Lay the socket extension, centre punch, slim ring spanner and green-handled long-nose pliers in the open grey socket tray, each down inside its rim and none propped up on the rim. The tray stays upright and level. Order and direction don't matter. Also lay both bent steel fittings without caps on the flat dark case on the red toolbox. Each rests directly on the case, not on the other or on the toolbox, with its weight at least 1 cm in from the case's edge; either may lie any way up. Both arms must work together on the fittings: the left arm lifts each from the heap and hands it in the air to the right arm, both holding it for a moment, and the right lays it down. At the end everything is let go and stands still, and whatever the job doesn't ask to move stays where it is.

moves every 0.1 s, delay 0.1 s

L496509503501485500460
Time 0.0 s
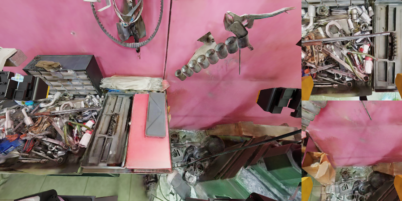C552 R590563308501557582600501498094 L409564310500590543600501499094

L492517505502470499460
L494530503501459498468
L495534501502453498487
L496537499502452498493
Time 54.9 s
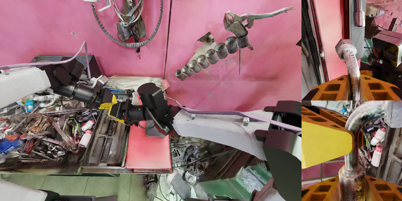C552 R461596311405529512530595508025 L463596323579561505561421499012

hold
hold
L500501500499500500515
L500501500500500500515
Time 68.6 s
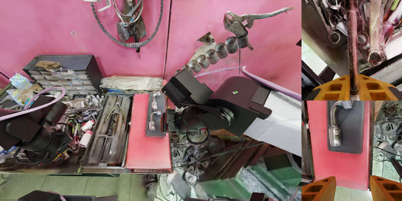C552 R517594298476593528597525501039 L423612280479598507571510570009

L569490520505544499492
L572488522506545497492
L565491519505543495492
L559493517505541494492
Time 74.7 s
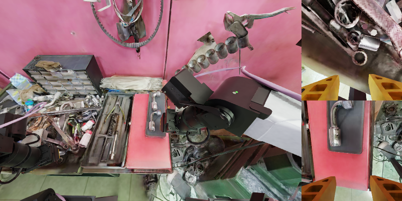C552 R517594298476593528597525501039 L402621276487599511588507547033

L503500503503500498500
L503500503
L503500502
L502500502
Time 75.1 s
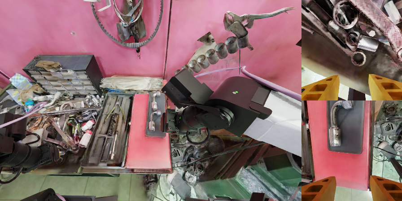C552 R517594298476593528597525501039 L402621276487599511588506547033

L502500502
L502500502
L502500502
L502500502
L502500502
L502500501
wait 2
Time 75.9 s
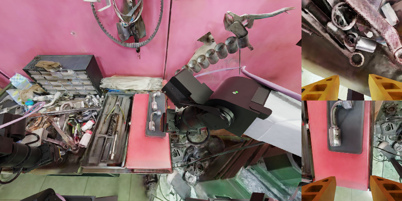C552 R517594298476593528597525501039 L403621276488598513588504547033

hold
hold
L500510504501499501500
L499519509503498502500
L499523508502498502500
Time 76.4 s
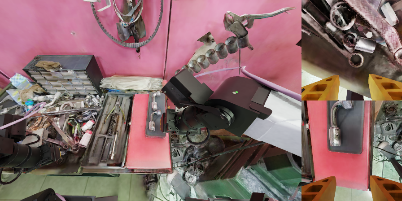C552 R517594298476593528597525501039 L403623276488598514588504547033

L499522507502498502500
L498517507502498502500
L497515507502498502500
L497514503500499501500
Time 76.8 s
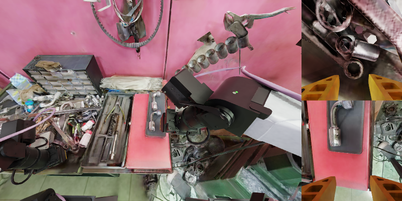C552 R517594298476593528597525501039 L403630277489598514588503547033

L498515500499499500500
L498510499
L499505501
L499503499
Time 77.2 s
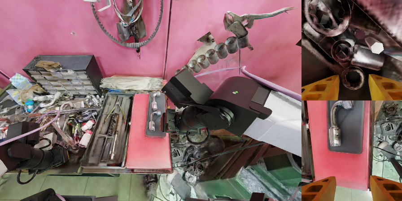C552 R517594298476593528597525501039 L403633277488598514588503547033

L500503499
L500503499
L500503499
L500503499
L500503499
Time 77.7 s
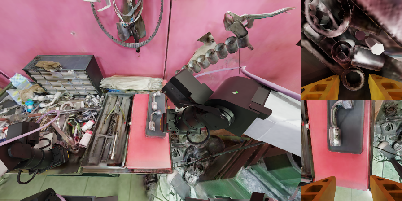C552 R517594298476593528597525501039 L403633277488598514588503547033

L500502498
L500502498
L500501497
L501501497
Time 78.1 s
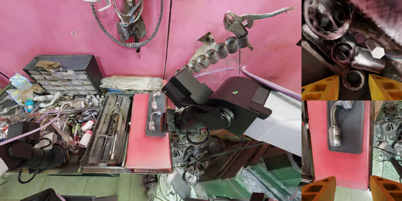C552 R517594298476593528597525501039 L403634278488598514588504547033

L501501497
L501501497
L500501497498500500466
L500501497498500500466
L501501498499500499475
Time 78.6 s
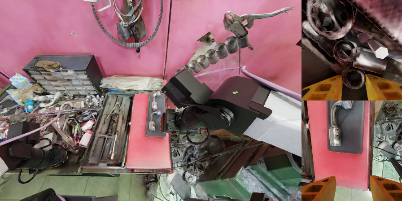C552 R517594298476593528597525501039 L403634277487598514588504548026

L502501498499500499475
L502501498499500499475
L505487490496500498490
L507472482493500497490
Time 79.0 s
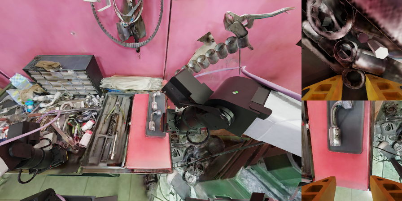C552 R517594298476593528597525501039 L403634277488598514588504548026

L509459482493500498490
L508452486495500499490
L515448494498506501490
L523445499499512502490
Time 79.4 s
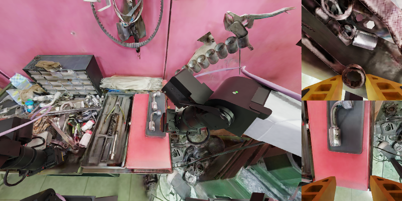C552 R517594298476593528597525501039 L406622274490599510589504546026

L532455505502526501490
L535467508503535499490
L537482509503541499490
L539488512503545499490
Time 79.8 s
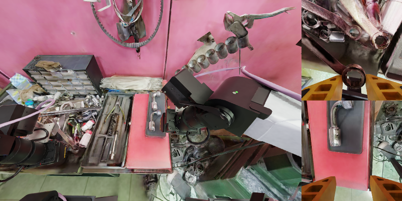C552 R517594298476593528597525501039 L416612277494599514599504515026

L543489515505548500490
L545489518506549499490
L542489521508547499490
L539490522509545498490
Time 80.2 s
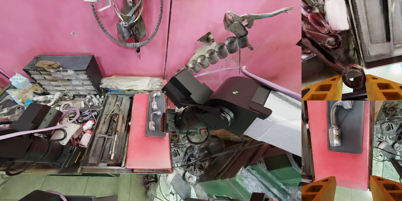C552 R517594298476593528597525501039 L430612280502599515594504465026

L536502520508534498490
L536513517507525497490
L527523513505517497490
L518529508503512498490
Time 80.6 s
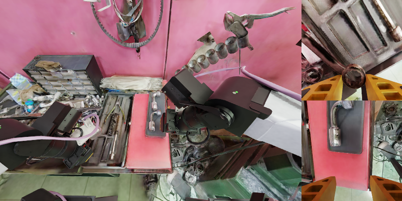C552 R517594298476593528597525501039 L439617283507599515579504438026

L511523507503508498490
L509515507504505497490
L508510509505503497490
L507510508504502497490
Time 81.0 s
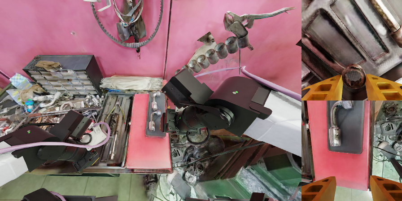C552 R517594298476593528597525501039 L440626282507599514576504435026

L505511506503501498490
L503512504502500499490
L503507504
L504501506
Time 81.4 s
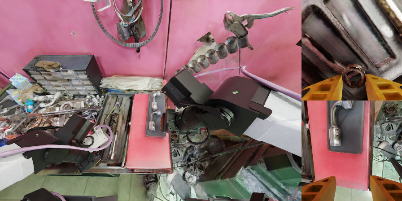C552 R517594298476593528597525501039 L440630283507599515576504435026

L503499503
L503499502
L502498501
L503498501
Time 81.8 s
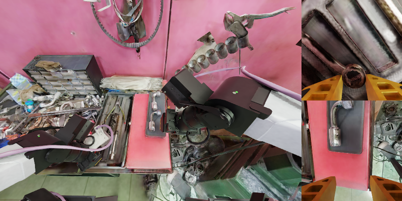C552 R517594298476593528597525501039 L440630283507599515576504435026

L502498501
L502498501
L502498501
L502498501
L502498501
L502498501
L502498501
L502498501500500499514
L502498501500500499508
L501498501500500499507
L501498501
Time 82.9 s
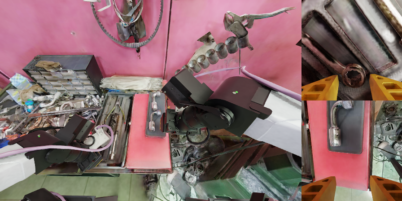C552 R517594298476593528597525501039 L441630283507599515576504435034

L502498501
L501498501
L501498501
L498483493497501501500
L494469485493502503500
L489451490495499502500
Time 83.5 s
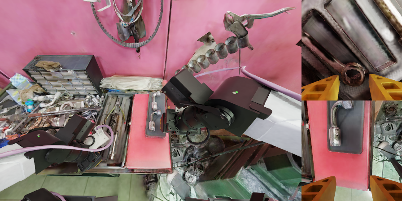C552 R517594298476593528597525501039 L440628282506599513576504435034

L485442496498495500500
L480456499501478500500
L478472500502462499500
L473488496501454500500
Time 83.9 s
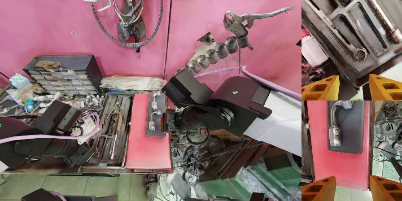C552 R517594298476593528597525501039 L437613284507598518585504447034

L469491497502450500500
L464492499503449501500
L462492499503449501500
L460494498503449501500
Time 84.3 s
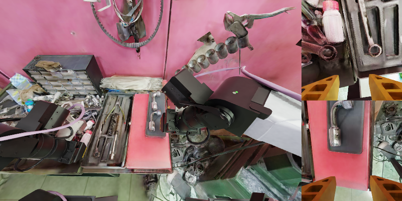C552 R517594298476593528597525501039 L428611282498598520600503494034

L460494498503449501500
L460494498504449501500
L460494498504449501500
L460493498504449501500
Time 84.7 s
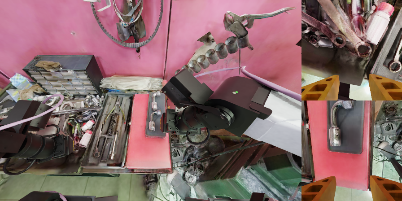C552 R517594298476593528597525501039 L416611282489598519590502544034

L460492499504449501500
L462492500503449502500
L464493500504449502500
L466494503504455502500
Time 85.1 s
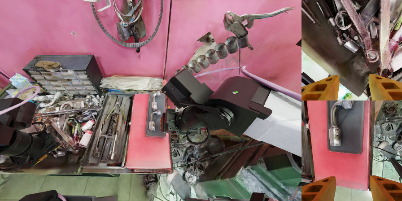C552 R517594298476593528597525501039 L406610281482598512556500583034

L465495506505460503500
L451500509505473504500
L437506510505483505500
L436513507504489505500
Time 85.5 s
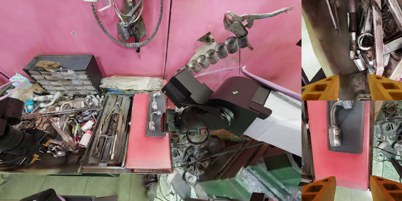C552 R517594298476593528597525501039 L393612281478597506522499597034

L444517507503494505500
L460521503501498503500
L470525497499499500500
L482519495
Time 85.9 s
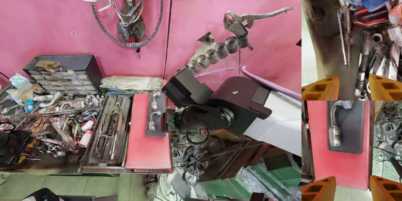C552 R517594298476593528597525501039 L379619281476597505513498599034

L490510497
L495502501
L497501500
L498501498
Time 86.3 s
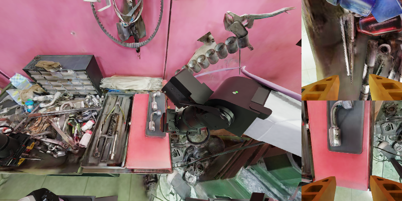C552 R517594298476593528597525501039 L376621281476597505514498599034

L498501498
L498501497
L498501497
L498501497
L498501497
L498501497
L499501497
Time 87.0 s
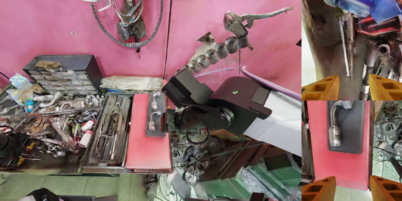C552 R517594298476593528597525501039 L376621281476597506514498599034

L499501498
L499501499
L500501498
L491507502500501502482
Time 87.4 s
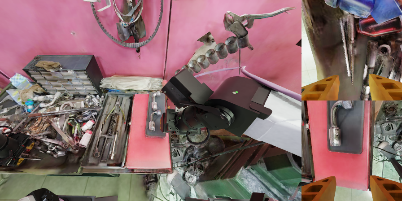C552 R517594298476593528597525501039 L376621281476597505515498599034

L482512505501502503482
L478518504500502502490
L478519503
L483516503
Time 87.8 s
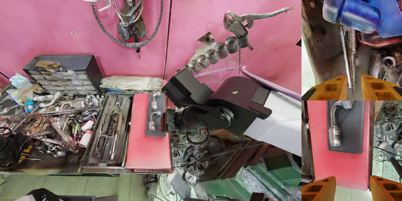C552 R517594298476593528597525501039 L371626281475597505515499599016

L487513503501501501500
L491511503
L492512503
L494512502
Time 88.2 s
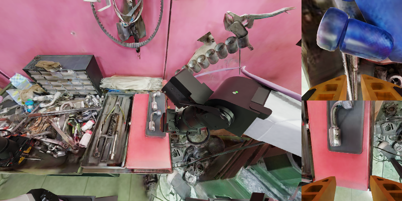C552 R517594298476593528597525501039 L367630282475597505516499599016

L495513501
L497512502500500500500
L499512502499500499500
L499508502
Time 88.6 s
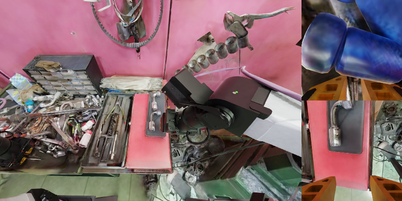C552 R517594298476593528597525501039 L366633282475597505516499599016

L500505501
L502503500
L502503500
L502503499
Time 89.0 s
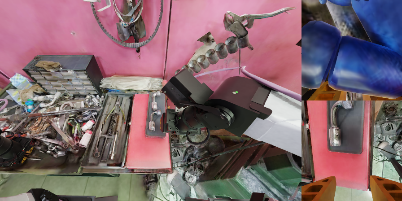C552 R517594298476593528597525501039 L366634282475597505516499599016

L502503499
L502503499
L502503499
L502503499
L503503499
L503503499
L503503499
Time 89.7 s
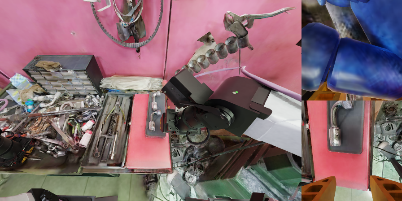C552 R517594298476593528597525501039 L366634282475597505516499599016

L502503498
L502503498499499499484
L503502498499499499484
L503502499499500499491
